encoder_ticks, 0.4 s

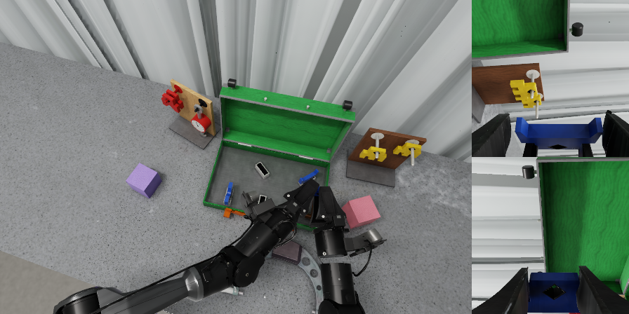R joints 30 87 -47 27 -38 72, 418 -102 201, 94 33 5, 4 2 -100, 35. L joints -51 107 -77 -45 -35 -50, 415 -66 201, 90 -44 2, -4 -4 100, 71. Camera 156 12 807, 43 13 -89, 29 -96 0
2390,3040,1509,2360,1610,2867,35,1473,3269,1171,1534,1654,1481,71

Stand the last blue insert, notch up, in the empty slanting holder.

2390,3040,1509,2360,1610,2867,20,1473,3265,1172,1530,1658,1484,72
